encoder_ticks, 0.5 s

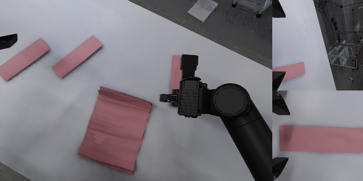R joints -63 -40 78 -89 -127 59 -62, 425 -154 32, 11 0 -99, 38 -93 5, 91. L joints 22 24 44 -132 3 54 -65, 369 438 188, 74 -32 -59, -40 -92 0, 108. Camera 270 -54 748, 15 8 -98, 47 -88 0
1333,1591,2931,1032,598,2719,1340,91,2294,2326,2554,544,2078,2667,1312,108

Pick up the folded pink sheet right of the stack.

1315,1627,2948,1118,569,2770,1363,80,2294,2326,2554,544,2078,2667,1312,108
